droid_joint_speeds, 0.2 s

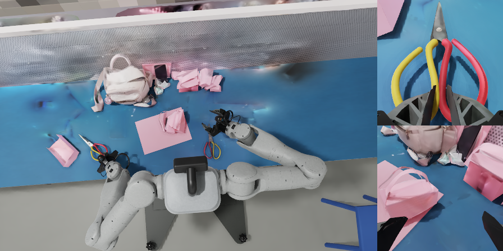R joints -49 1 18 -138 65 16 -2, 338 -106 193, 52 62 -59, 76 -65 0, 82. L joints 155 -48 -108 -121 -73 -4 45, 208 503 30, 52 55 -66, 72 -69 -1, 15. Camera -6 -7 1615, 21 0 -98, -8 -100 -2

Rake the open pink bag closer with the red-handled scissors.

[0.00, 0.00, 0.00, 0.00, 0.00, 0.00, 0.00, 0.00, -0.23, -0.09, 0.21, 0.23, 0.12, -0.03, -0.08, 1.00]
